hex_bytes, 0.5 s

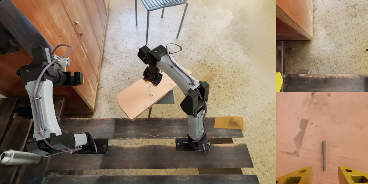R 68 715 436, -2 100 3, 86 3 -50, 27. L -342 601 386, 0 89 45, 100 -2 4, 94. Camera 749, -1 88 47, 100 1 0

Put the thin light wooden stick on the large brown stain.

7FE7F68A27857D47FAB79800800800800800800000
